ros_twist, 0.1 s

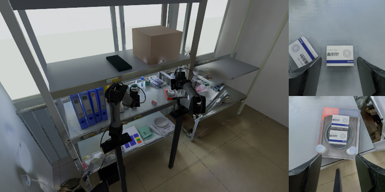R 189 -386 137, 78 -31 -54, -37 -93 -1, 62. L 280 17 48, 75 -44 -50, -49 -87 3, 63. Camera -678 503 901, 69 -43 -58, -53 -85 0

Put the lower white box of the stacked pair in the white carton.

right_twist: {linear: {x: 0.000, y: 0.000, z: 0.000}, angular: {x: 0.00, y: 0.00, z: 0.00}}
right_gripper: {position: 0.063}
left_twist: {linear: {x: 0.003, y: -0.002, z: 0.001}, angular: {x: -0.03, y: -0.01, z: -0.02}}
left_gripper: {position: 0.063}
